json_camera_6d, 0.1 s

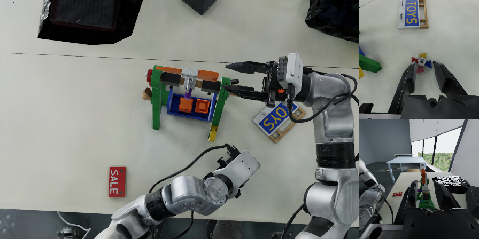R 89 -73 594, -99 -16 4, 16 -96 21, 31. L 153 110 809, 55 -26 80, 64 74 -20, 32. Camera 834, 0 -24 -97
{"right": {"position": [0.089, -0.073, 0.594], "rotation": [-0.004, -0.212, -0.977, 0.164, -0.964, 0.208], "gripper": 0.031}, "left": {"position": [0.153, 0.110, 0.809], "rotation": [0.537, -0.619, -0.573, 0.643, 0.740, -0.197], "gripper": 0.032}}

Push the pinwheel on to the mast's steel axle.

{"right": {"position": [0.089, -0.073, 0.594], "rotation": [-0.003, -0.211, -0.977, 0.163, -0.965, 0.208], "gripper": 0.032}, "left": {"position": [0.154, 0.105, 0.816], "rotation": [0.530, -0.619, -0.579, 0.651, 0.735, -0.190], "gripper": 0.034}}
